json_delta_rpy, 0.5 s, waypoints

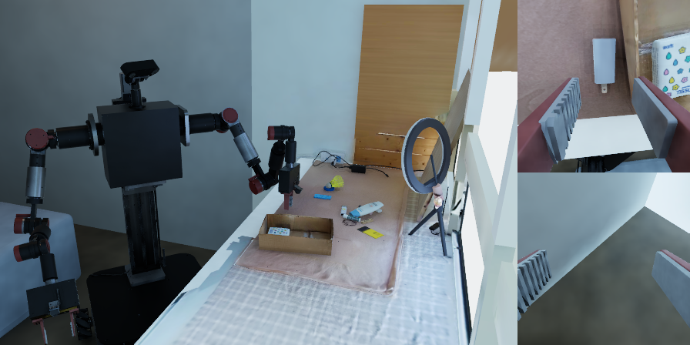R 607 -390 -91, 74 2 -68, 0 -100 -3, 70. L 415 492 97, 6 -5 -100, 69 -72 8, 35. Base. Head 28 46. Camera 1875 -318 843, -85 40 -34, 42 91 0

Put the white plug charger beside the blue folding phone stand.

{"right": {"position": {"x": 0.0, "y": 0.0, "z": -0.1}, "rotation": {"roll": 0.1, "pitch": 0.0, "yaw": 0.0}}, "left": {"position": {"x": -8.0, "y": 1.9, "z": -14.5}, "rotation": {"roll": -6.4, "pitch": -5.1, "yaw": 0.6}}, "base": {"forward": 0.0, "left": 0.0, "turn_left": 0.1}}
